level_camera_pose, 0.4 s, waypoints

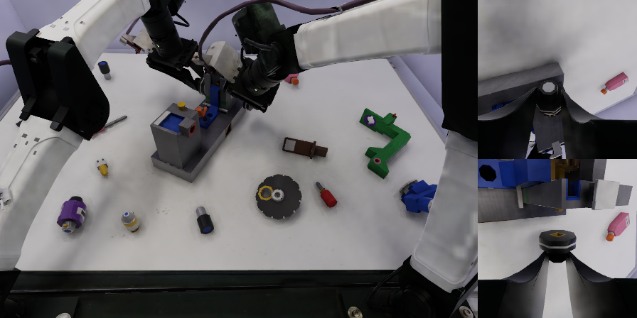R 51 400 518, -24 76 61, 38 -50 78, 24. L -99 401 596, 15 95 28, 43 -32 84, 33. Camera 483, 2 76 65, 100 -3 0
R513600380476576561538450578024 L475600399515595528543468584033

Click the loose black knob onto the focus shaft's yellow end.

R513600379476576561538450578000 L475600399514595529543468584033
